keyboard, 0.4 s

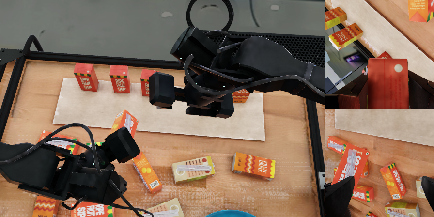R 32 631 294, -48 88 5, 88 48 5, 69. L -88 691 234, 48 63 61, -71 69 -16, 29. Camera 848, 1 91 42, 100 -1 0

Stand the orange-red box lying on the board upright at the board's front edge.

R> d102 f19 s23 i14 q25 l2 L> d41 f24 w36 k29 q16 l6 x15
